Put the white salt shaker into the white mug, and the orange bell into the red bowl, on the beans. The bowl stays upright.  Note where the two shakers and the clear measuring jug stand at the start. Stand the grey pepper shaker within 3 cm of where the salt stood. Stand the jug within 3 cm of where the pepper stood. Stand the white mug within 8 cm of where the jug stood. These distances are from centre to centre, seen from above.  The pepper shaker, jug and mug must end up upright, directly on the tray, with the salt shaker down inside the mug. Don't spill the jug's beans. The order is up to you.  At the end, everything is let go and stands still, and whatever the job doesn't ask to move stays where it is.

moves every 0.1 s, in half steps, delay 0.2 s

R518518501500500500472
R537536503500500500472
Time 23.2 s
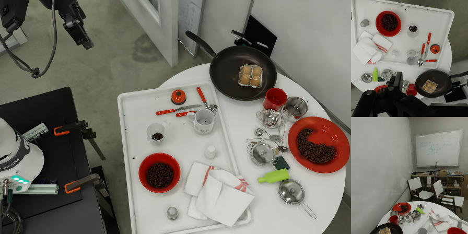C563 R446641376519598508467499594088e330587313

R566574498498500501476
R588608492498498504486
R607636483496498505495
R617650480495496506500
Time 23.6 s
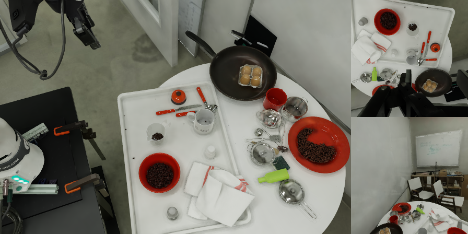C563 R451646377519598508468498595063e334584314

R620654478495496506500
R622654479495494506500
R621654482495494506500
R621654482495494506500
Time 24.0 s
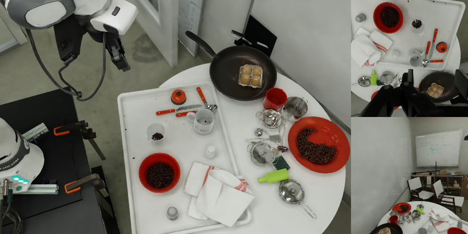C563 R466666375516598508468498595060e350575322

R624652485493494508500
R625652487493494508500
R629654489493494508500
R629656489493492508500
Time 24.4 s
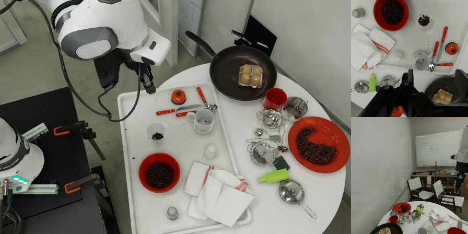C563 R481689372513599506467498594060e376569331

R629660489496492508500
R629662489496492508500
R628664487495494506500
R626664489496494505500
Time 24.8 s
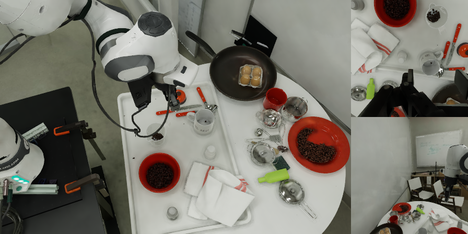C563 R496711371508600504465499594060e404574340

R623666491496494505500
R621666492496494505500
R618668492496494505500
R616670491497494502500
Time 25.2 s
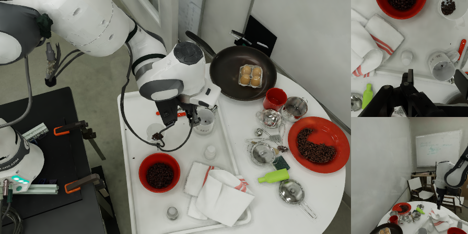C563 R511735369504600502464499593060e429589346

R610674490497492502500
R606678491497492502500
R591670492498494501500
R578660494498494501500
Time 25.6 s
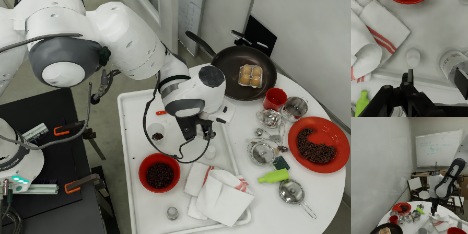C563 R523759368501600501463499593060e446610348

R552626493
R534596495
R525552496
R520520497
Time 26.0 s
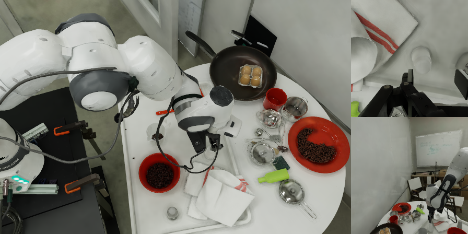C563 R531782367500600501463499593060e455631349

R520500497
R516492495
R511492494
R508494494
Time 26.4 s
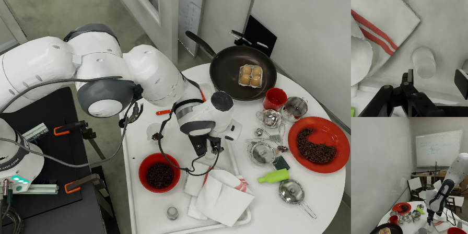C563 R532787367500600501463499593060e456637350

R505496494
R505496494
R505496494
R505496494
R505496494
R502496493
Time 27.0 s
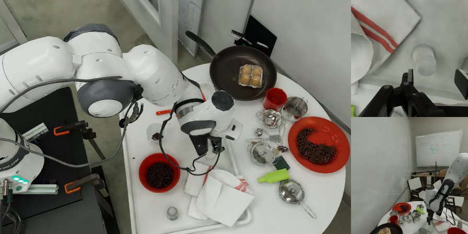C563 R533787367500600501462500593060e456637349

R501498494
hold
hold
hold
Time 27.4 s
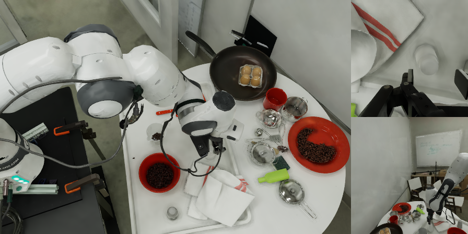C563 R534787366500600500461500592060e456638349

hold
R503514500
R508530501
R508542501
R507552500
R504550499
R506544501
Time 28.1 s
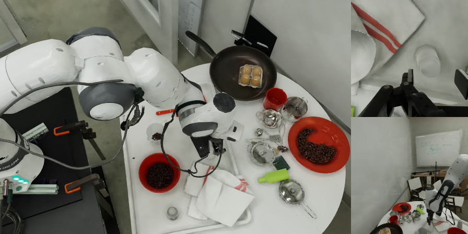C563 R534790366500600500461500592060e457640349

R507530502
R507520502
R507512502
R505506504
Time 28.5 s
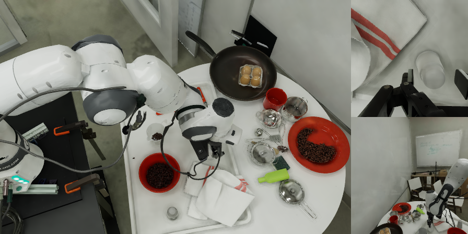C563 R533796365499600500461500592060e457646349

R505504504
R505502504
R504502502502500499460
R504502502502500499460
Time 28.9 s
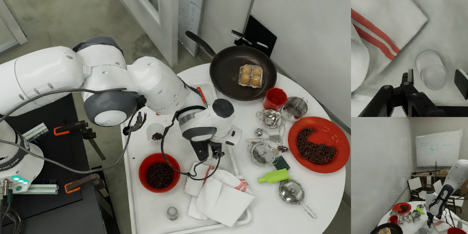C563 R533797365499600500461500592060e457647349

R502502503502500499460
R502502503502500499460
R502502503502500499463
R502502503502500499468
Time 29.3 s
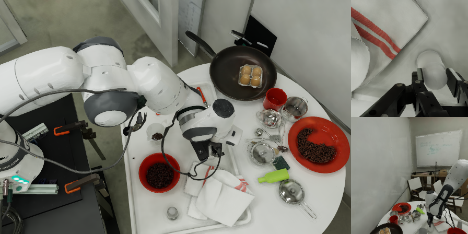C563 R534797365499600500461500592035e457647349

R502502503502500499468
R501502504500500500468
hold
hold
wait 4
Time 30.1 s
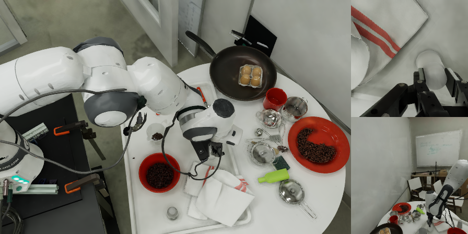C563 R534797366499600500460500592033e457647349

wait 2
R493476500
R489450498
R489408498
R486368498
R480334507
R470316517
R461342541
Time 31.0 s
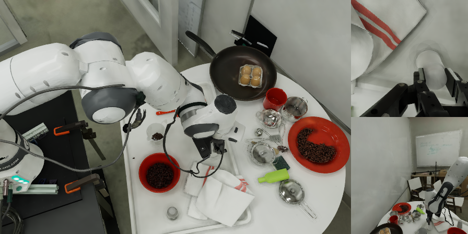C563 R536789367501600501460500592033e457641349

R455374561
R449420593
R449456615
R452484620
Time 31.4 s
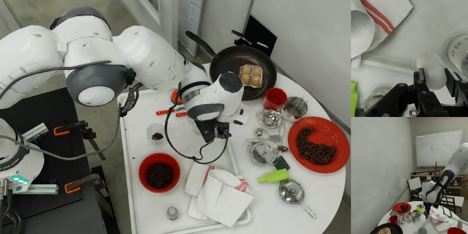C563 R536769375500600501459499591033e453626351

R459500615
R473510577497506500490
R488522544496506498490
R501520512498506497490
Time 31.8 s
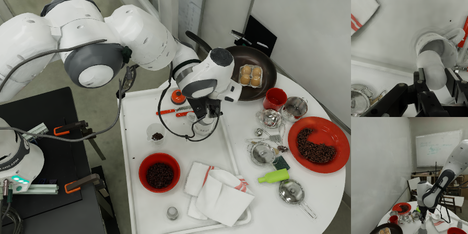C563 R529767394499600501458499591033e450625359

R508512494498506497490
R512502489498506497490
R514494492498504497490
R511492494
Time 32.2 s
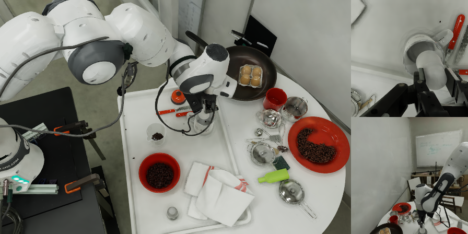C563 R527770399498600501459499591033e449627363

R508492494
R507494492
R507494492
R507494492
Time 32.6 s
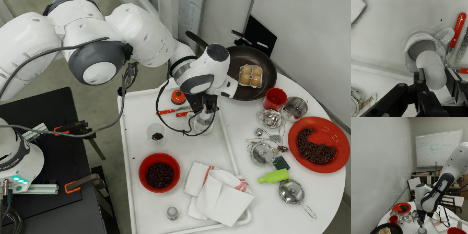C563 R528770399499600501459499591033e449627363

R507494492
R507494492
R507494492
R505494494
R502494496
R499496498
R498496501
R498496501
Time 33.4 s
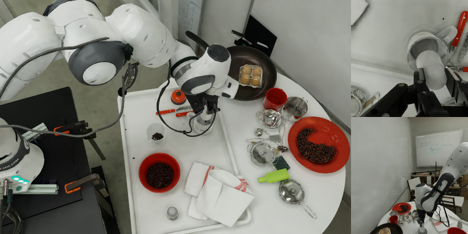C563 R529770398499600500460500592033e450628362

R498496501
R498496501
R498496501
R498496501
R497496500
R499496498
R499496498
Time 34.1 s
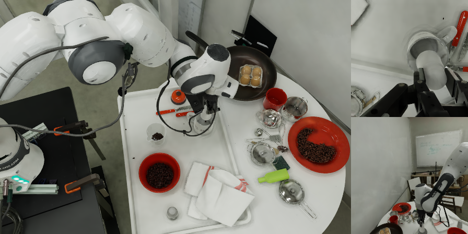C563 R528770398499600500460500592033e449628363

R499496498
R499496498
R497508500
R498518501
R498538501
R501558502
R504572502
R507582502
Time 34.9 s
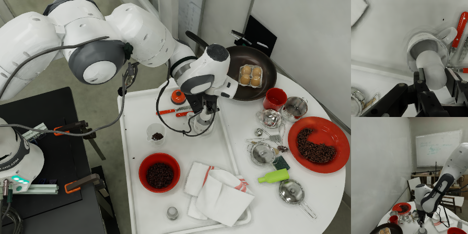C563 R528772398499600499461500592033e450629363

R511582504
R511580504
R512572506
R512566506
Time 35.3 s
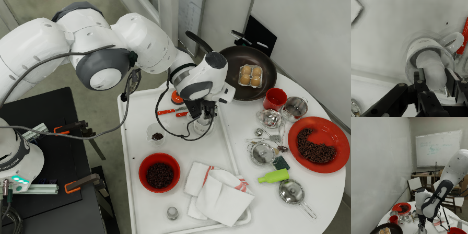C563 R527781397498600499460500592033e451636364

R512556506
R511548504
R511540504
R510534503
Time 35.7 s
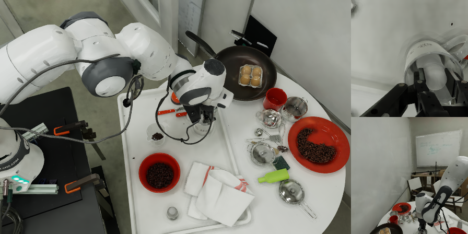C563 R526789397498600499460500592033e452643364

R510528503
R508524504
R507518502
R507516502
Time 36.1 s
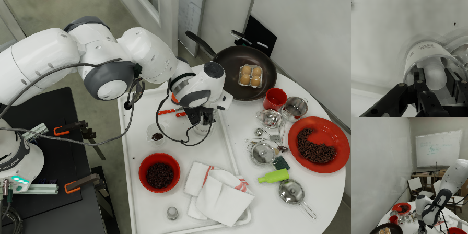C563 R527793398498600499460500592033e452646364

R507512502
R507512502
R507512502502502496514
R506512501502502496505
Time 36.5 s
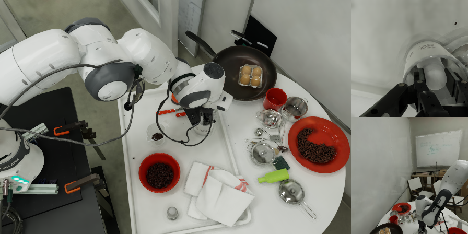C563 R527793398498600499460500592033e452647364

R506512501502500496505
R504512502
R504512502
R503512500
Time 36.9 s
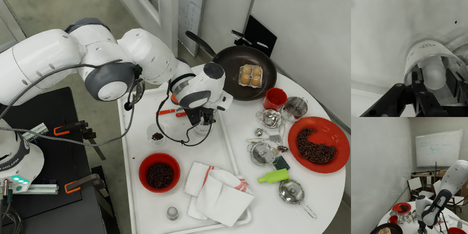C563 R527793398499600499461500592037e452647364

R503512500
R503512500
R503510500
R503510500
R503510500
R503508500
R503508500
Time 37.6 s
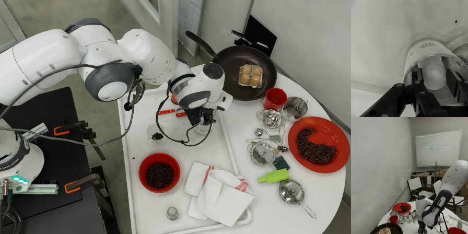C563 R527794398499600499461500592037e452648364

R503506500
R503506500
R503506500
R503506500
R503504500
R503504500
R503504500
R503504500
R503504500
R503504500
hold
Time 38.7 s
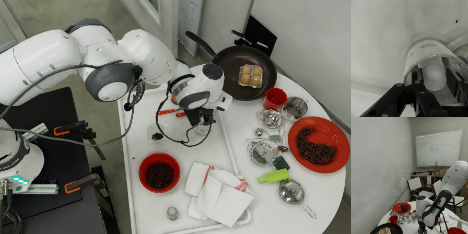C563 R527794398500600500461500592037e452648364

hold
hold
hold
hold
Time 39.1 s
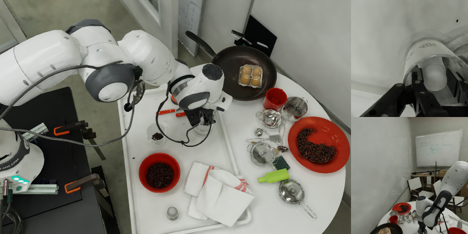C563 R528795398500600500461500592037e452648364

R496480498
R492458496
R492430496
R488404494
R475402504500494503500
R462410516499486506500
R433434547498462507540
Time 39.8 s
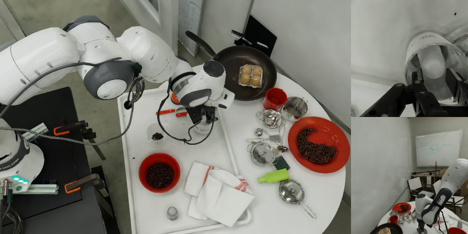C563 R530789399502600500461500592037e452645365

R408456574498440507540
R392474593496418508540
R390484600498404507535
R397490599498396504526
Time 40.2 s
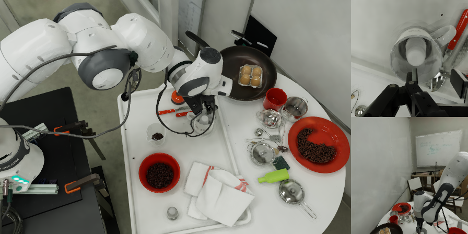C563 R526781407502600500444501583054e450637366

R403494594498392504517
R412508590500396503508
R420524587500402503500
R439554565500420503500
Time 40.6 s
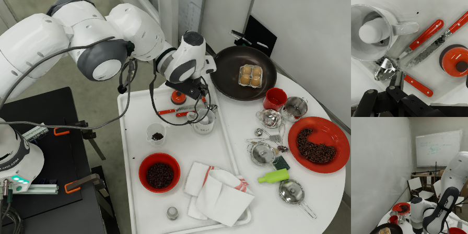C563 R512782424501600500411501545085e447637371

R457578547500434503500
R478582524501458502500
R490576510501476502500
R499550506503488500500
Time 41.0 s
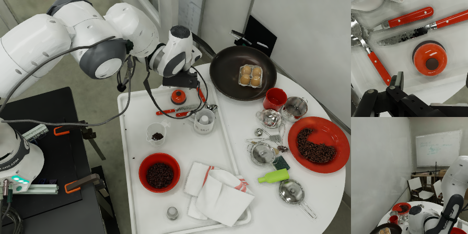C563 R502789433500600499400500507085e446641375

R505524506503492500500
R509504508503494500500
R509496508
R505494506
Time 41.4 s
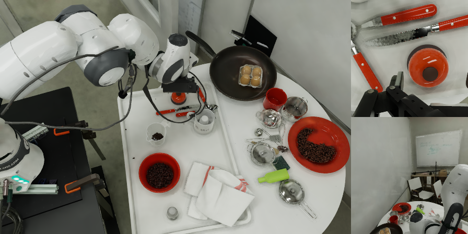C563 R500798433500600499400500501085e446649376

R501496504
R497498502
R497498502
R497498502
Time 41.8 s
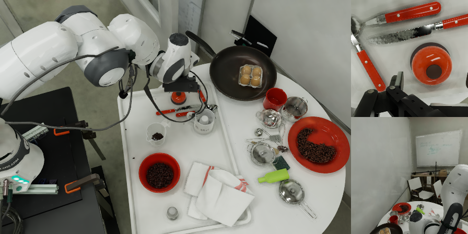C563 R501797434501600499400501501085e446649376

R497498502
R497498502
R497498502
R497498502
R497498502
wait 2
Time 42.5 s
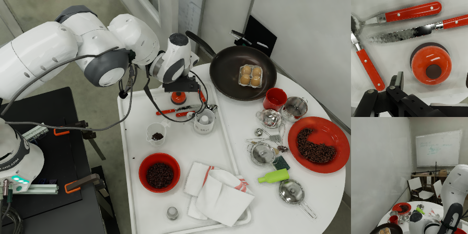C563 R501797434500600499400500499085e446649376

hold
hold
hold
hold
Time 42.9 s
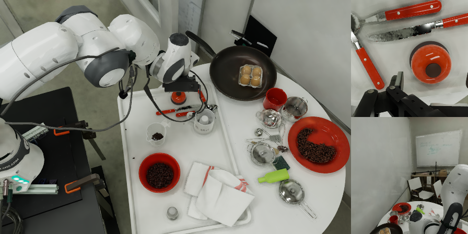C563 R501797434500600500400500499085e446649375

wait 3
R503518500
R504536502
R505554504
R504566505
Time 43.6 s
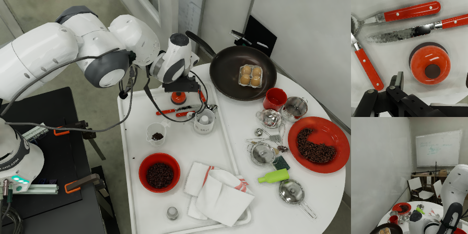C563 R501798434499600500400499499085e446650375

R504564505
R504556505
R503540508
R504528509
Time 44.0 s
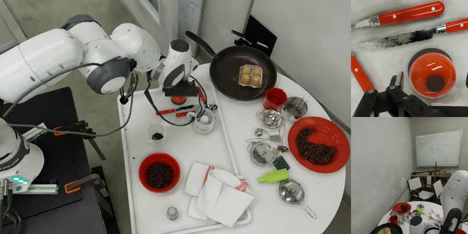C563 R501805433499600499400499499085e446657375

R504516509
R503510510
R502506509
R500504507
